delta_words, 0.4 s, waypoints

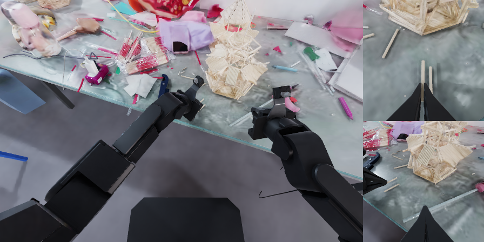R 216 399 267, -16 49 86, 98 0 18, 0. L 57 504 365, 51 68 52, 71 0 -70, 3. Base. Camera 538, 0 87 50, 100 0 0

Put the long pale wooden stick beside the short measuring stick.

R right 0 tipaway 0 L left 1 down 11 near 1 tipaway 0 close 3 B499501500
